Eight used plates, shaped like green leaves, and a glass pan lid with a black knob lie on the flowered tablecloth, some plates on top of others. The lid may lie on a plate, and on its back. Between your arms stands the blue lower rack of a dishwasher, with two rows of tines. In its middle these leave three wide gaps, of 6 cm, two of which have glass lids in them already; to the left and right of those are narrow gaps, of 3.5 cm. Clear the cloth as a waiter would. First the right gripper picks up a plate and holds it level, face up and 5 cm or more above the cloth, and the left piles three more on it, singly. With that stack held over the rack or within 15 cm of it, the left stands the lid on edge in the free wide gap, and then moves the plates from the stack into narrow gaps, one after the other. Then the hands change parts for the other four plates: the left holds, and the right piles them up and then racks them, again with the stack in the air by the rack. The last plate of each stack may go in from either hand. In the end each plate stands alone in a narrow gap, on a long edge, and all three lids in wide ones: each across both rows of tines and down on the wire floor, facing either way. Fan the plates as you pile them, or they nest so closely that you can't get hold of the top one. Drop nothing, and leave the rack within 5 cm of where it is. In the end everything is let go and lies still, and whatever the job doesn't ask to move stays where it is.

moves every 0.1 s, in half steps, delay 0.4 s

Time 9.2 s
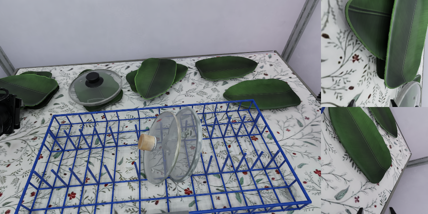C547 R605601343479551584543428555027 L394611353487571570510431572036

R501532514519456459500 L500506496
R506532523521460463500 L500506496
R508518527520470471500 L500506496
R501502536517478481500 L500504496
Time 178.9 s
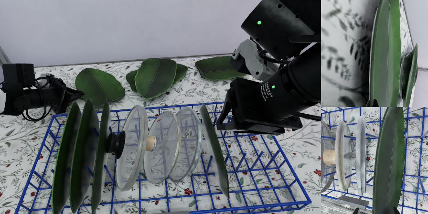C547 R530574311462589526592537509035 L429620382556550565544415528002

R474502586494498528500 L485432487519504481499
R475502572496498524500 L487430491519504483499
R473506572494496526500 L488440497515504489499
R471506574494496530500 L492450503513502493499
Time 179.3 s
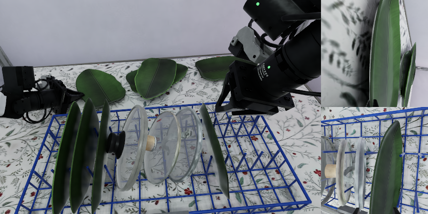C547 R530576319460588525592538510035 L430621380558548566541413527002

R471508590492500533500 L494460506510502497499
R479508573492500527500 L494460506510502497499
R475510570492500527500 L494460506512502497499
R471510570492500531500 L494460506512502497499
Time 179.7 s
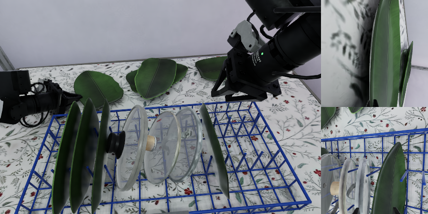C547 R530577330453584526588547506035 L429621378560546566537411528002

R470512588491504535500 L494460506512502497499
R479512573490504529500 L494458506512502497499
R479518573488506531500 L494458506510502497499
R473514572488506533500 L494460506510502497499
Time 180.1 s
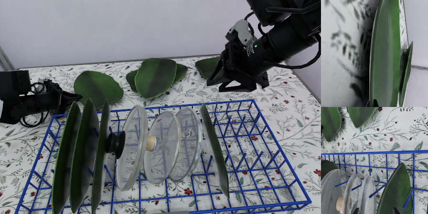C547 R529580342444579525582557502035 L429621378560546566537411528002

R472516588489508539500 L496460506510502497499
R473530596487510541500 L498462506510502499499
R473538594485512541500 L504466504510502499499
R470534586485512541500 L506478502508502499499
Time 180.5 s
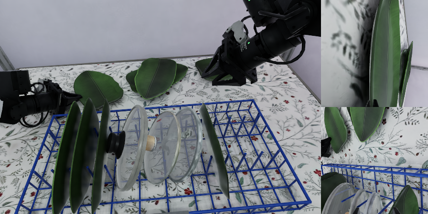C547 R528583352438574526576565497035 L428621378560545566536411528002

R466534582487512541500 L510484497502504500499
R464536578489512543500 L515488491494504502499
R469532570491510539500 L517488487490504501499
R468548558490510533500 L529470482490512501499
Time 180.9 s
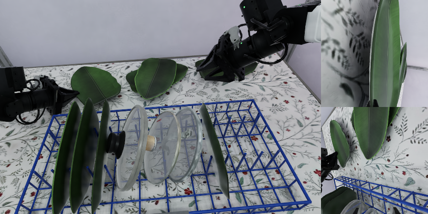C547 R527591366430565528564575486035 L427615379561542568535410524002

R466558548490510529500 L546456477490518503499
R463562541490510525500 L558450474490524503499
R452568529491504519500 L572440473492532503499
R443574514489500513500 L578432474496536504499
